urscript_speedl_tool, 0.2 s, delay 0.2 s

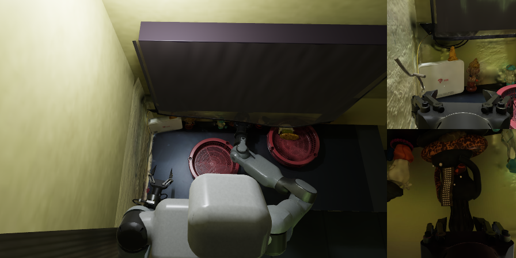R 284 1340 616, 20 34 92, -98 0 21, 54. L -178 1335 286, 19 26 95, 98 1 -19, 89. Camera 1540, -1 93 36, 100 1 0

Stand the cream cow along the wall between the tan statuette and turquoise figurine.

speedl(in_tool([0.000, 0.002, 0.002, 0.03, -0.01, 0.00]), a=5) # right
rq_move(46) # right
speedl(in_tool([0.000, 0.000, 0.000, 0.00, 0.00, 0.00]), a=5) # left
rq_move(0) # left
